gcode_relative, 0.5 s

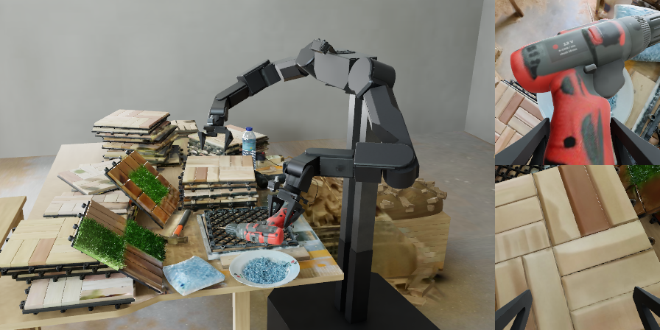R 398 -360 180, 31 50 -81, 83 -56 -3, 99. L 417 396 187, 50 23 -83, 42 -91 1, 57. Camera 984 1687 878, -32 -88 -34, -94 34 0

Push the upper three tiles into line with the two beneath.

T1 G91 G1 X-21.7 Y-48.6 Z-6.6 A-5.9 B3.2 C10.2 S100.0
T2 G91 G1 X0.0 Y0.0 Z0.0 A0.0 B0.0 C0.0 S16.3
